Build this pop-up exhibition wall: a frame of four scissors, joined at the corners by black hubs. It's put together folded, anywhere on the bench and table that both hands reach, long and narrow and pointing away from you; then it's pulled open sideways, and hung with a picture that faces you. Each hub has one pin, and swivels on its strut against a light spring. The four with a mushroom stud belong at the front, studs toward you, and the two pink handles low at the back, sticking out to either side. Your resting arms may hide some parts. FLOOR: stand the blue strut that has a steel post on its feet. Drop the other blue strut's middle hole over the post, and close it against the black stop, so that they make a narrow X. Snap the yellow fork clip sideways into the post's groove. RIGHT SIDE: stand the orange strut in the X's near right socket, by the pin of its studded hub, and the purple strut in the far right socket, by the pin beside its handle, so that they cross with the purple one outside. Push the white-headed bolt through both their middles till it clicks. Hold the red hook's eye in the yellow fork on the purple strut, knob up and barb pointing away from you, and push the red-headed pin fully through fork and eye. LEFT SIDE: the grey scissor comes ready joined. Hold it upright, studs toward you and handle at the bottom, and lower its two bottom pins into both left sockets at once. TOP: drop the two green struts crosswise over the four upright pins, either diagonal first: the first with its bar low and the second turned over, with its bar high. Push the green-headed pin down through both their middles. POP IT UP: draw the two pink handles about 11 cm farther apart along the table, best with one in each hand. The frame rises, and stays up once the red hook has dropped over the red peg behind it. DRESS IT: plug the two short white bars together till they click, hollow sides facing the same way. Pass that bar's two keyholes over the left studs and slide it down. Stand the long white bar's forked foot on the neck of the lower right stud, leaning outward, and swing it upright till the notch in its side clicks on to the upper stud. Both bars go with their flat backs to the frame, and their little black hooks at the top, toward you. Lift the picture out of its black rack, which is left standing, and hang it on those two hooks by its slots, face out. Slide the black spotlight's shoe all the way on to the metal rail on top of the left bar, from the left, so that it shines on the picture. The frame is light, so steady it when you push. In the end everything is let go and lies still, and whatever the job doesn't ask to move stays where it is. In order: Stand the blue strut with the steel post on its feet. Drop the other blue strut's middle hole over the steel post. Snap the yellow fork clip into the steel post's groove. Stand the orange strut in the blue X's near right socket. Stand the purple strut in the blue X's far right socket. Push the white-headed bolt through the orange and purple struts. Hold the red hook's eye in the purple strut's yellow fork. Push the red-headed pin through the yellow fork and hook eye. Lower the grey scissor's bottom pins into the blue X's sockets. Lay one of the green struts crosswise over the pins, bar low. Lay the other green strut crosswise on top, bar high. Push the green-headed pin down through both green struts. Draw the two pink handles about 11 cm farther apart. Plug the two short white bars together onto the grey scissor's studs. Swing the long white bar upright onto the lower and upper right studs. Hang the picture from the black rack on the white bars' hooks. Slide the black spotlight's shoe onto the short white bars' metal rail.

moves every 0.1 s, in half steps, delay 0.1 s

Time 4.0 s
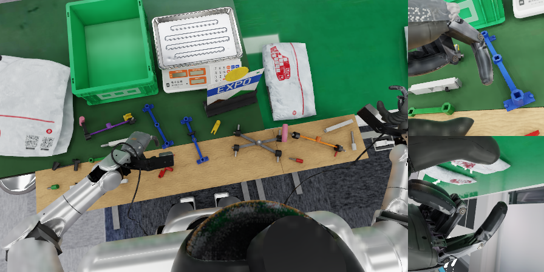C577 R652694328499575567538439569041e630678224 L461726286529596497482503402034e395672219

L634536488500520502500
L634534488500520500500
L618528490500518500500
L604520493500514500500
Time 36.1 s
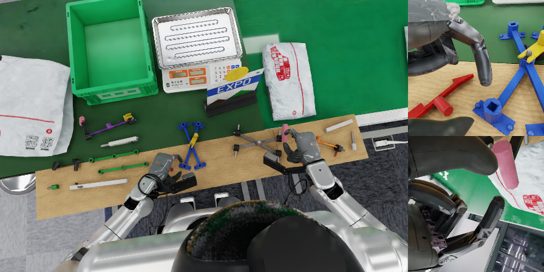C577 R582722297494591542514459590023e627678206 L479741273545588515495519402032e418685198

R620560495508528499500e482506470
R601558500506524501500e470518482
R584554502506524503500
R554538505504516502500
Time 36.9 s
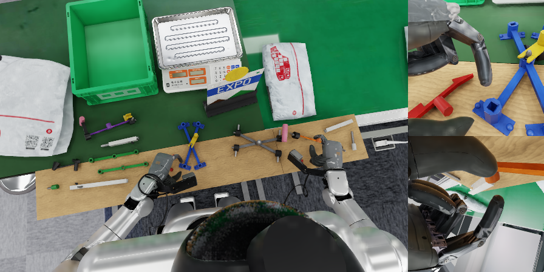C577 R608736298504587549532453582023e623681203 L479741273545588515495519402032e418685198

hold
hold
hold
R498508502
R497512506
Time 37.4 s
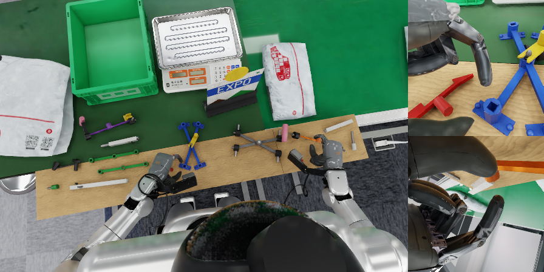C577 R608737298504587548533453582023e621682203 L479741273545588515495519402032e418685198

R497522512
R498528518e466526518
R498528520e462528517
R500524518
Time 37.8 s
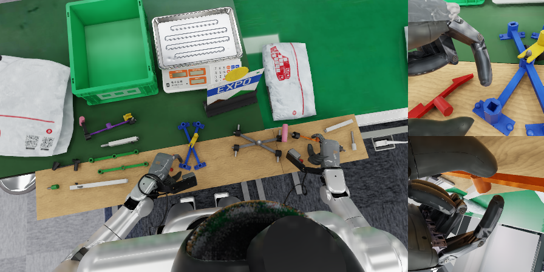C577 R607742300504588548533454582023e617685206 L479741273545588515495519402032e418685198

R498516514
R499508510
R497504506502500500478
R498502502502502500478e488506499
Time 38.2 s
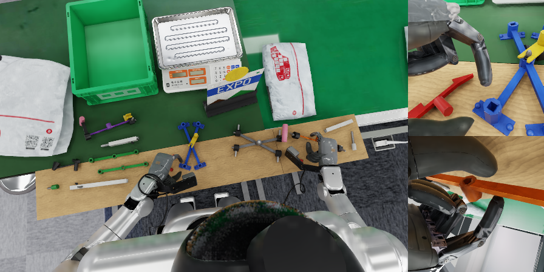C577 R608745302504587549533453582004e614687208 L479741273545588515495519402032e418685198

hold
hold
hold
R498494500
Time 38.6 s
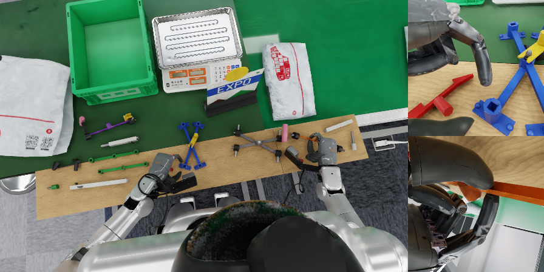C577 R608745302504587549534452581004e614688208 L479741273545588515495519402032e418685198

R498488500
R502472500
R506458501
R504460500e503492476
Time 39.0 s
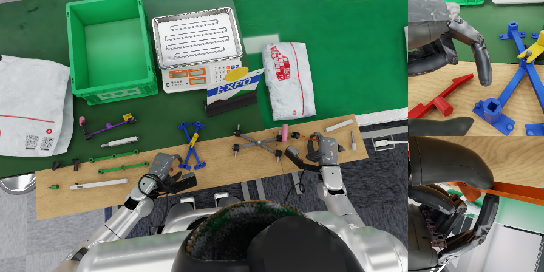C577 R607740302504587549534453581004e614687206 L479741273545588515495519402032e418685198

R504470499e496496479
R500486498
R500496498
hold
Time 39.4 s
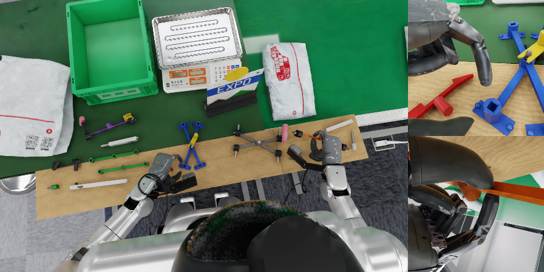C577 R607736302504587549534453581004e616685203 L479741273545588515495519402032e418685198

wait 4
R504490497499490496499 L497496496495500493500
R507484493499480492499 L495492491489500489500
R506474487500464484499 L488484482479502477500
R498468482501450478499 L485478474472504468500
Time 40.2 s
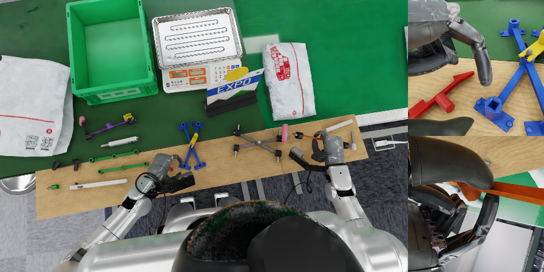C577 R607733300501587549519452585004e621682203 L479739271554584506497510401032e416685197

R480466483499442474499 L477474471466504464500
R464470485497438471499 L478474467462504461500
R441474489497436473499e542470533 L476472467462504461500
R428478493499438474499e535478545 L478472465463504459500
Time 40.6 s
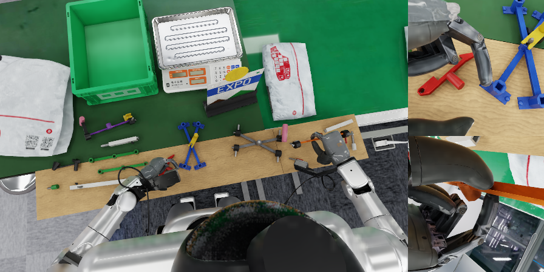C577 R601728297497588548477453585004e631675207 L476734266574566487494487401032e410683196

R405480500501438476499 L478476469466504462500
R391482501499438476499 L479480471468504466500
R376484505500442480499 L484486482477502477500
R368486506502446482499e488512593 L487492490486500486500
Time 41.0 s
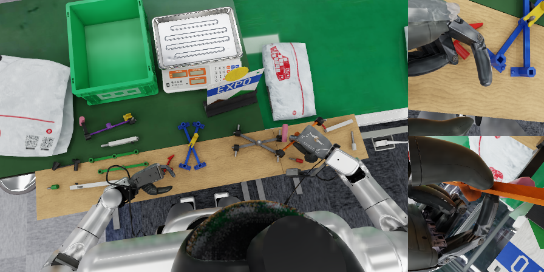C577 R580726294492590543434463566004e634674218 L473728259588538471485466407032e407681195

R360490505502452486499e474518600 L493496495493500493500
R364490507502454484499 L496500500
R358492505501458488499
R355492502503462492499
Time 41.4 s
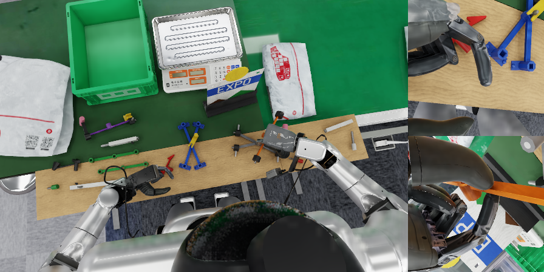C577 R552726293490592538411474539004e627678236 L472728258590532470483462409032e406681195

R355498498503464492499e426504612
R359498503503466490499
R359496503503468492499
R355498496503468494499
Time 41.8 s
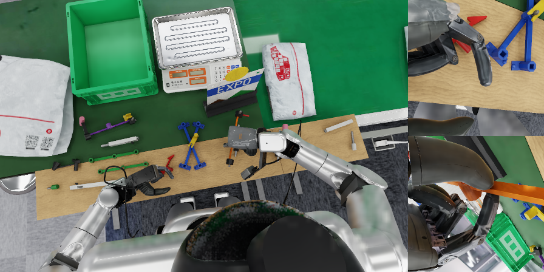C577 R520728291487593534402482512004e607681256 L471728258590532470483462409032e406681195

R372500492501474494499
R386500492500480496499
R424500495500486498499e429478540
R452498496502492498499e457474535
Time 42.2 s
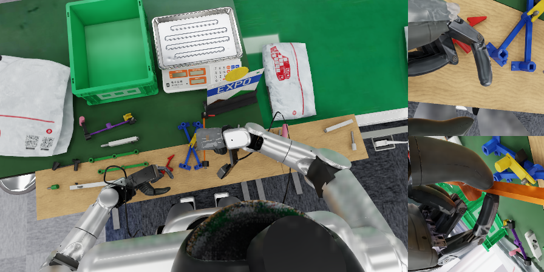C577 R500729289485594531401485499004e589680266 L471728258590532470483462409032e406681195

R483500506
R494498503
hold
hold
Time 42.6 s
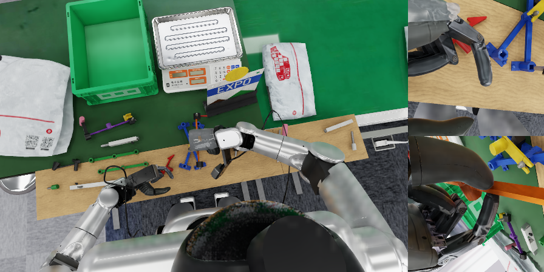C577 R496729289485593532401486496004e585677270 L471728258590532470483462409032e406681195

hold
R502502502
R502504502
R502508502
R502512502e498482518
R500510500e499480522
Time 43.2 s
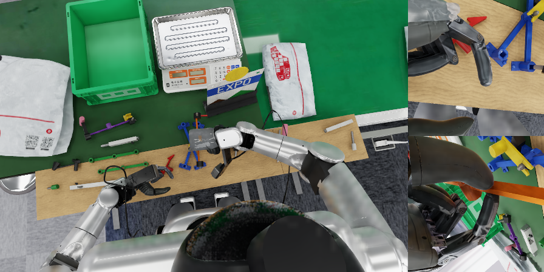C577 R496731288485594531401485496004e585677270 L471728258590532470483462409032e406681195

R505508509
R503512504
R502512500
R500514498
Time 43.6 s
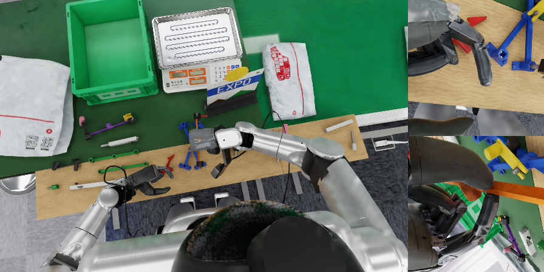C577 R496732289485593532401486496004e584675272 L471728258590532470483462409032e406681195

R500514498
R500514498
R500514498
R500516498
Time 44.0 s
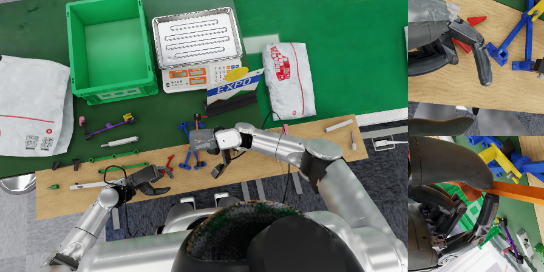C577 R496735289485593532401486496004e583676271 L471728258590532470483462409032e406681195

R502514498
R500510498
R500508498
R500506498
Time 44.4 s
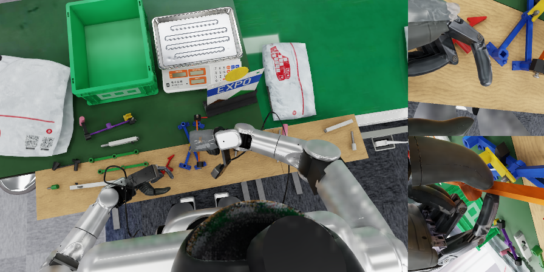C577 R496736289485593532401485496004e582676271 L471728258590532470483462409032e406681195

R502504498
R502504498
R502504498
R502504498
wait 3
R502502498498500500523 L482502512503498508500
R502502498498500500523 L465504524504496519500
R502496498500500500515 L429506550508492537500
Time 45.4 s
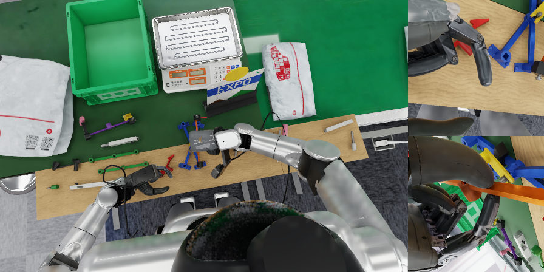C577 R496737289485594532401485496012e582676271 L469728259588536470485462409032e405680196

R500488498500500500505 L403508565510490550500
R503476494 L386508577513488556495
R505466493 L381510580513488560495
R505468495 L381508582513486560495
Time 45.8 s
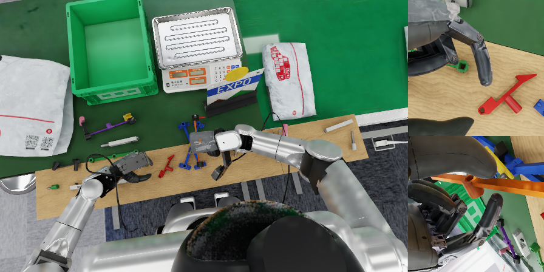C577 R497733287486594532401486496020e584676271 L446731274568571481508467406031e397676200

R504472499 L381504584515486558500
R502482502 L383506582515488558500
R501490504 L383508582513488560500
R501496504 L387508581511486558500
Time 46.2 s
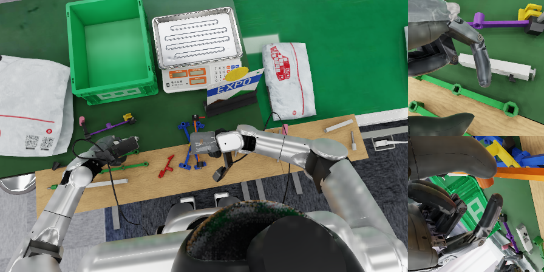C577 R498731286485594532401486496020e587675272 L424733288537593492526482405027e394674207

R500496504 L389506583513486556500
R500496504 L406504573512490550500
R500496504 L420502563509490541500
R500496504 L448502544507494527500
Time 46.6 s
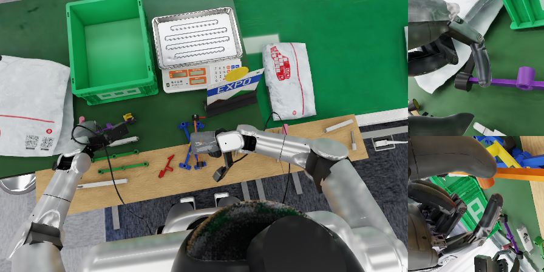C577 R498730286485594532401486496020e587675272 L400735304494600501538503408027e395672218

L472500529504496517500
L490500513501498506500
L499500506
Le508506497
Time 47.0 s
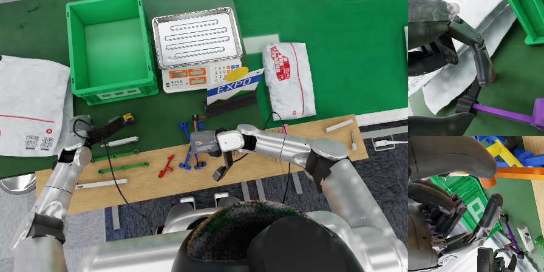C577 R498730287485594532401486496020e587675272 L396735308488599503540507408027e396672222

hold
L504504497
L504504497
hold
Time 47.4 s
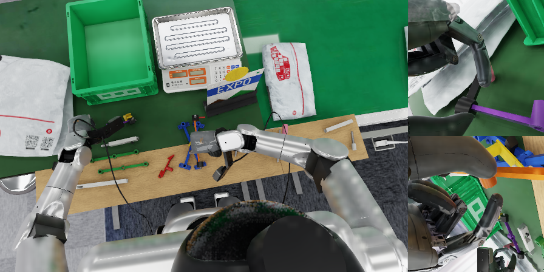C577 R498730287485594532401486496020e587675272 L396735308488599503539507408027e397672222

hold
hold
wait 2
L498506500
L498512500
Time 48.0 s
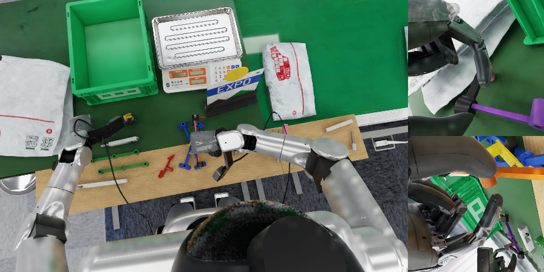C577 R498730287485594532401486496020e587675272 L396736308488599503540508408027e397673222

L496526500
L496534500
L498534500
L498530504502500502500
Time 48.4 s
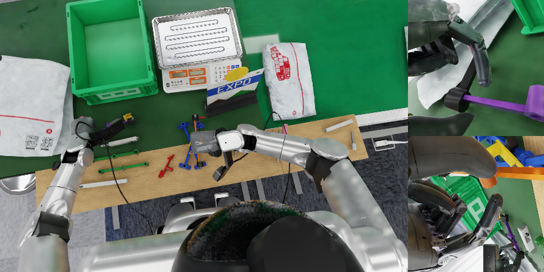C577 R498730287485594532401486496020e587675272 L395742307488599503540507409027e399674223

L500520504
L501510504
L501502504500502500474
L502500502500502500474
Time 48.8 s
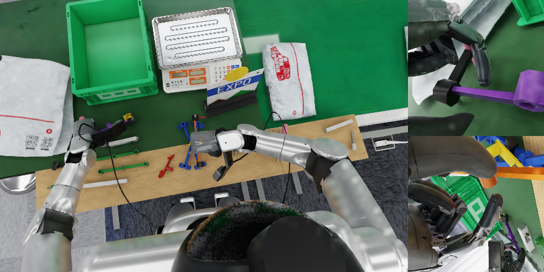C577 R498730287485594532401486496020e587675272 L395745308487599503540508409016e401674225

L500498502
hold
hold
L500492502
L500486502
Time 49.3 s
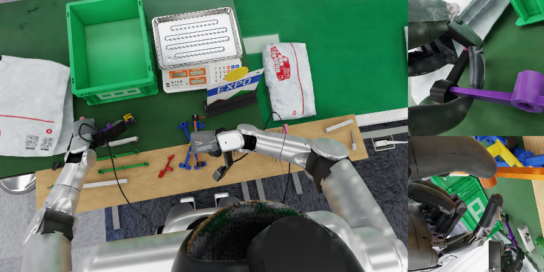C577 R498730287485594532401486496020e587675272 L395745308487599503539508408004e401674224

L498472502e496502485
L496462498e490502481
L499466496
L499474496
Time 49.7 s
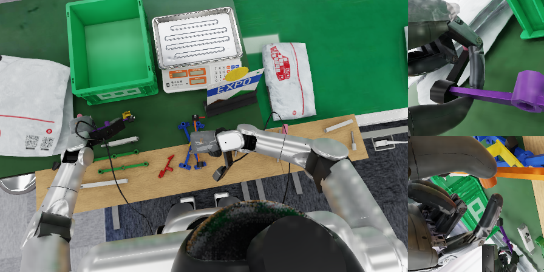C577 R498730287485594532401486496020e587675272 L395738308487599504539508408004e400674222

L496486498
L498496500
hold
hold
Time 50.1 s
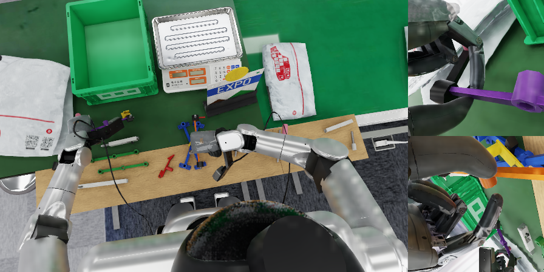C577 R498730287485594532401486496020e587675272 L395736308487599504538508408004e398674221

hold
R500498498494506501500 L515496494502506498498
R500494498486512502500 L531492490502512498498
R500490496471522505500 L565486482504528497498
R500486496461530505500 L590480475508540497498
R501486494455536507500 L607478469510548497498
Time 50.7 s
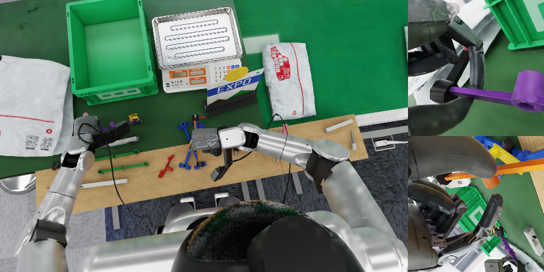C577 R498728287486597519402484511020e588677270 L405733306490599509525511404004e397674218

R499484492451538508500 L613476468511550495498
R501484492451538508505 L617472468511552495498
R501484492451538508505 L615472470513552496498
R501486492451538508500 L617472470513552496498
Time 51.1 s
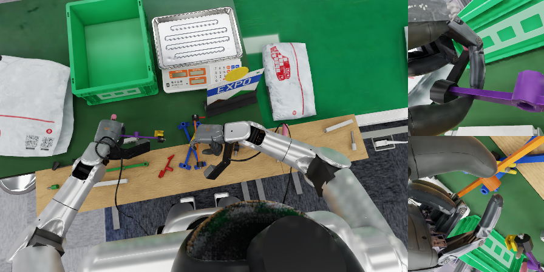C577 R497723287481597488410488543022e590681265 L429728300498598519489519402004e395673214

R501486492451540508500 L616470472511550495498
R501484492451540508500 L618466476513550494498
R501484490449538508500 L620464478515552494498
R499484488449538508505 L618466476513550494498
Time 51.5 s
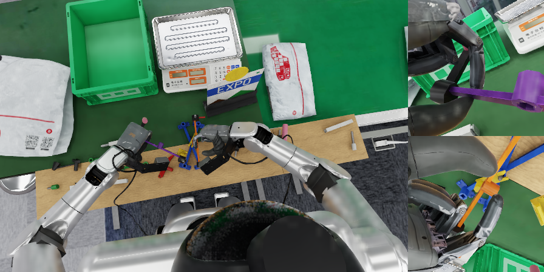C577 R498719287468587461428504569022e591686257 L454723293510596525455527415004e396673216

R497484488451538508505 L615464480513548494498
R496484487450538510500 L599470484511542495498
R496484487450538510500 L584472488511534495498
R496482485448538510500 L555480495508522497498
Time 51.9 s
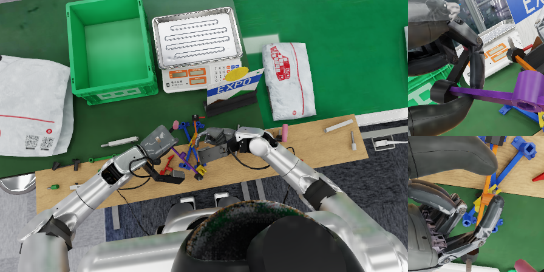C577 R498716286449567445449528581025e589691246 L475717288522594527431534436004e400674222

R496482485448538510500 L535488496504514497498
R496482487453536508500 L516494500502506498498
R496484487455534509500 L508498501
R495486489467524508500
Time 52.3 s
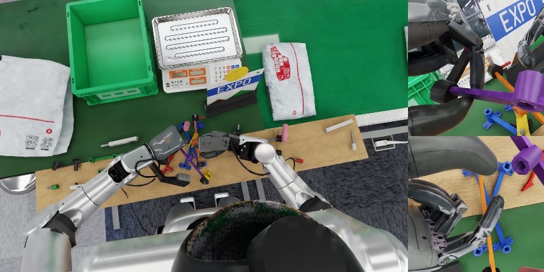C577 R498712285430543443470555578025e584695233 L481715287525593527427537443004e402674225

R495492491479516505500
R499496496490508503500
R499498496e504500499
hold
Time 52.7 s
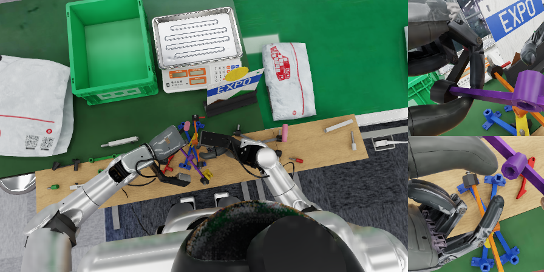C577 R498711284423533445475564573025e580696227 L481715287525593527427537443004e402674225

hold
hold
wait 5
R494502497
R489506495
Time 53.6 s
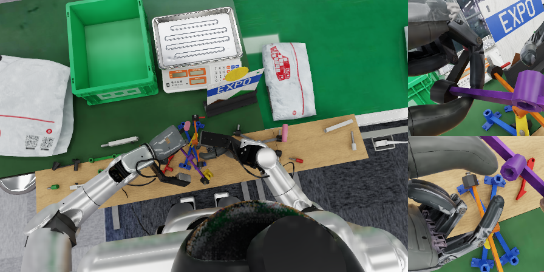C577 R498711284423533445475564573025e581696227 L482715287525593527427537443004e402674225

R481510490
R479510487
R481508488498498500500
R489506495e505500509
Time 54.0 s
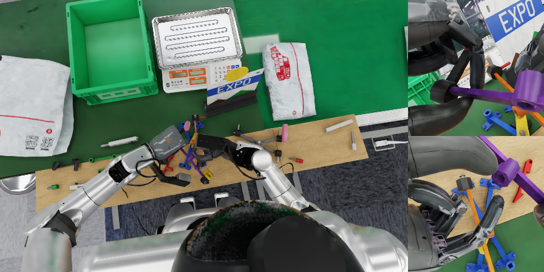C577 R494712282424533444475564572025e579696227 L482715287525593527427537443004e402674225

R491504495e509500509
R495506495
R491506493
R491506495
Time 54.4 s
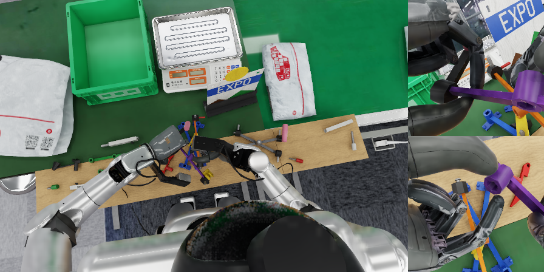C577 R492713281424533444475564572025e579696228 L482715287525593527427537443004e402674225

R493504495
R495504495
R493504495
R495502495498500500473e507500505
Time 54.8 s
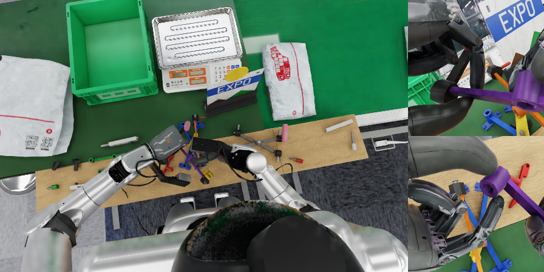C577 R491714280424533444475564572025e579696227 L482715287525593527427537443004e402674225

R498500498498500500473e509500507
R502502500500500500485
R502502500500500500485
R502502500500500500485
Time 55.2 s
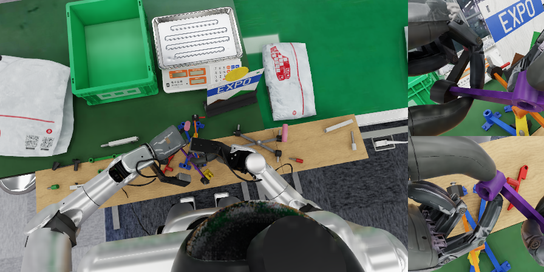C577 R491714280424532444475565572017e580696228 L482715287525593527427537443004e402675225

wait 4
L498500500500500500520
L498500500500500500520
L498500500500500500512
hold
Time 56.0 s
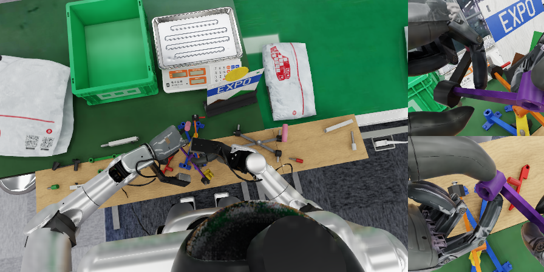C577 R491714280424533444475565572017e580696228 L481715287525593527427537443017e402674225

hold
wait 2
L498492498
L497486496
L493476493
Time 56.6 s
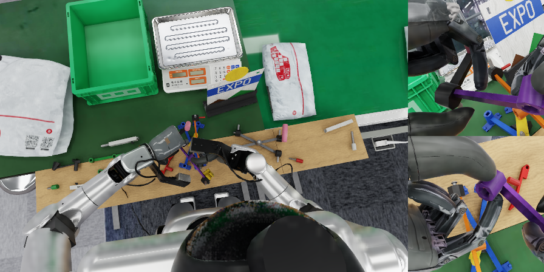C577 R491714280424533444475565572017e580696228 L481714287526593528427537443017e402674225

L489466489
L489468491
L489476493
L492488497
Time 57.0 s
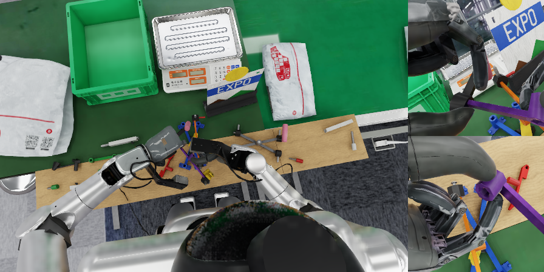C577 R491714280424533444475565572017e580696228 L480707285526593527427537443018e399673224

L496496500
hold
hold
hold
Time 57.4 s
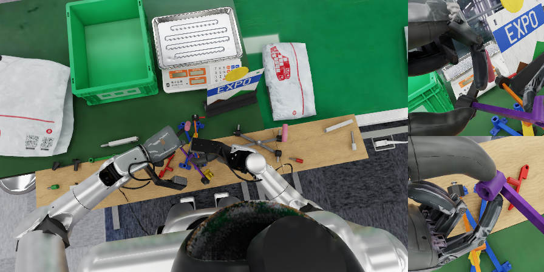C577 R491714280424532444475565572017e581696227 L479707285526593527427537443018e398672224

hold
R518496504496504503490
R535490510491508507490
R574492521481520510490 L491510509496500501500
R601490529470528514490 L482518516494500501500
R604508535462536513490 L464532530490498503500
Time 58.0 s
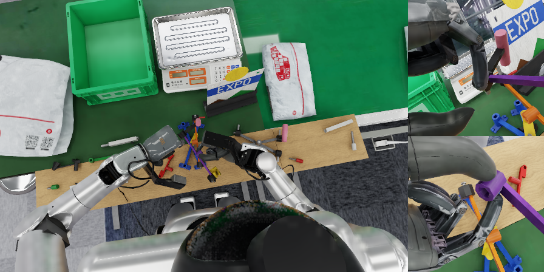C577 R504710284415517451477572565017e585696224 L477709286525594525426535442018e398672225

R596522538460540511490e552494472 L453542539486498502500
R557544541461542507490e530496490 L450544542486498502500
R527564546464540502490 L457540539486498500500
R487560537472530501490 L472526529490498501500
